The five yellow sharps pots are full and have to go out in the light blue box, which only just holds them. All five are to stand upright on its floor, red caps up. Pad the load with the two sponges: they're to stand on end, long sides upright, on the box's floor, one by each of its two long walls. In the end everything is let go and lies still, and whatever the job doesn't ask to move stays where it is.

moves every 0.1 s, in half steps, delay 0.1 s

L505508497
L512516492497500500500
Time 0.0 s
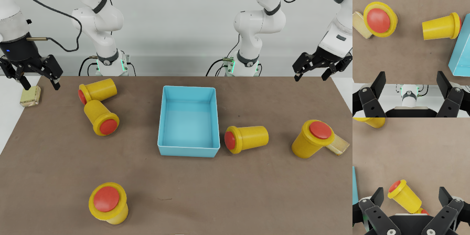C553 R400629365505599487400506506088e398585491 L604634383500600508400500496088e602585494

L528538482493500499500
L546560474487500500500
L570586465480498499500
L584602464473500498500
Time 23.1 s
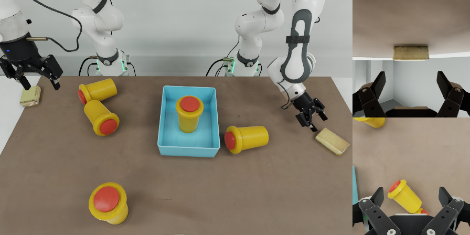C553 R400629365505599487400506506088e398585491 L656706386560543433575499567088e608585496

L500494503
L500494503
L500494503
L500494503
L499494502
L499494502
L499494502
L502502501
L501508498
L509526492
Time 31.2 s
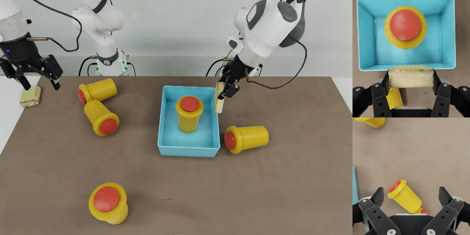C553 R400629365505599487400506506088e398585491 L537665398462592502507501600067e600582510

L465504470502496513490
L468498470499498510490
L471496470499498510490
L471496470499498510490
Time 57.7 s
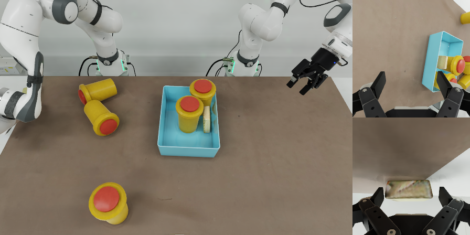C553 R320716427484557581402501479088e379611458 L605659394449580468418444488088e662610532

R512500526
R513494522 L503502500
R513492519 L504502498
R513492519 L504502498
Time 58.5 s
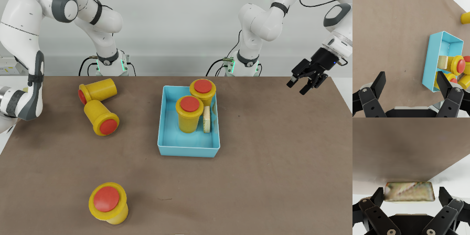C553 R320716430484557580402501479088e379609459 L605659394450580468418444488088e662610532

R509500511
R506502505
R503504500
R501504496
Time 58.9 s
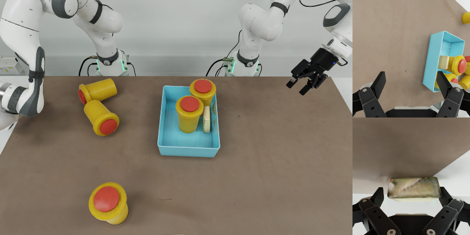C553 R321716432484558580402500480088e380607461 L605660394450581468418445488088e662609532

R500504494
R498502496
R497502495
R495502496
R495502496
R497502497
R497502497
R497502497
R498502496503500500460
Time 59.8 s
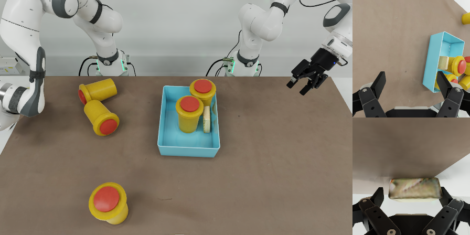C553 R322716432484558580402500480088e380607461 L605659394450581468418445488088e662609532

R498502496503500500460
R498502496503500500460
R497500497503500500460
R498498499503500500460
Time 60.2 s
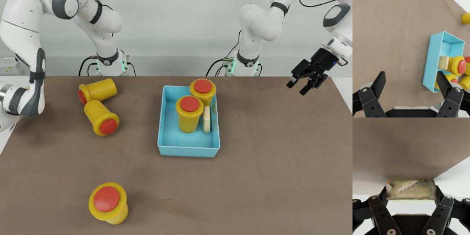C553 R321716431483557580402500480072e380607461 L605659394450581468418445488088e662609532

R500496500500500500460
R500496500
hold
hold
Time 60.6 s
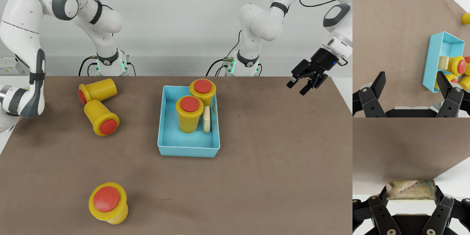C553 R321716431483557580402500480072e380608460 L605659394450581468418444488088e662609532

hold
R502486501
R502474501
R506440502
R510410501
R538376496
R563354491
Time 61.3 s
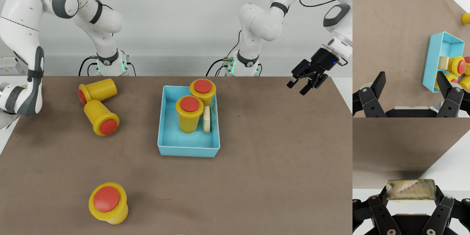C553 R321710431484556581402499481072e381606462 L605659394450581468418444488088e662609532

R598354487
R623364482498496496490
R644386479495496490490
R659404478492498485490
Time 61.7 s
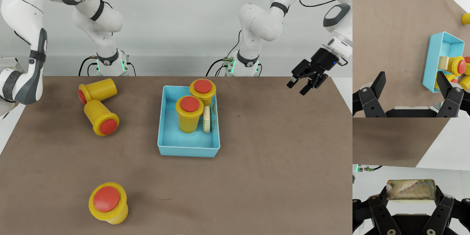C553 R333688427481555581402499479072e387598469 L605659394450581468418444488088e662609532

R665422476487498473490
R667430477483496464490
R670436477478492455490
R670438477473488448490
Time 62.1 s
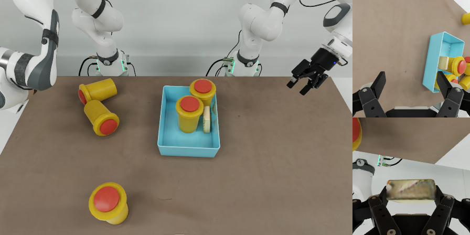C553 R357675422485561578404508475072e392593475 L605659394450581468418444488088e662609532

R671442475470482443490
R673444477468478439490
R671452475465476436490
R671460472462474436490
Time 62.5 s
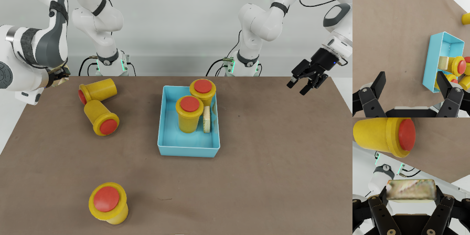C553 R382666418496573568411528464072e396589483 L605659394450581468418444488088e662609532

R668468473458470438490
R670472477455470438490
R672478481454468440490
R672480484451468440490
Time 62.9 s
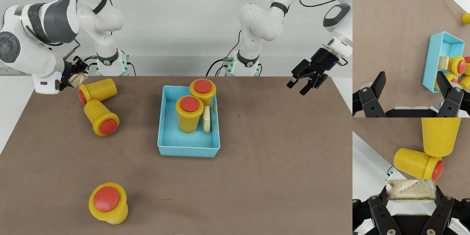C553 R407660411511584553429544445072e399586490 L605659394450581468418444488088e662609532

R672484487449466443490
R672486487449466446490
R671490488446468449490
R671492488447468452490
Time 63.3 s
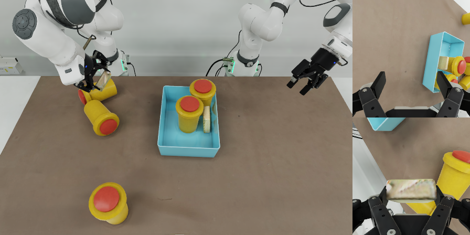C553 R432657405527590535454544423072e401583498 L605659394450581468418444488088e662609532

R671498488447470455490
R669502487447472457490
R669510484449474461490
R666516484450476466490
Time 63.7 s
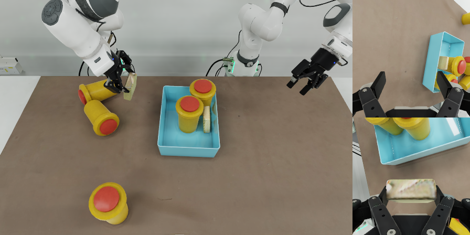C553 R458657400541589517477529407072e403582504 L605659394450581468418444488088e662609532

R654528487457480471490
R641536486461484475490
R605548488470488480490
R579558488476492482490
